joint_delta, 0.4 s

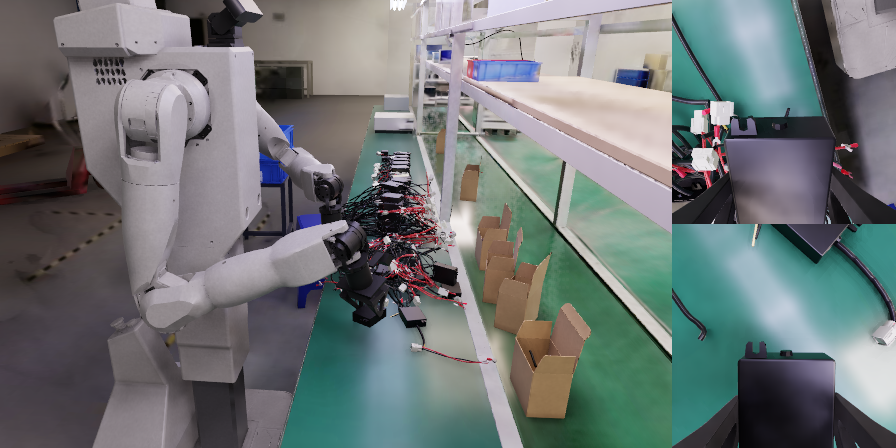R joints 6 -4 3 118 77 -43 97, 449 -157 92, 24 27 -93, 82 -58 4, 53. L joints 28 47 -63 -127 -51 49 93, 339 92 105, 7 -3 -100, -94 32 -7, 53. Torso joints -299. Base. Head 0 54. Camera 470 -1194 685, -9 93 -34, 100 10 0

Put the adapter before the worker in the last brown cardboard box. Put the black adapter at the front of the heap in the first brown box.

R445458494506464544521459 L537504546516525475498459 B500500500
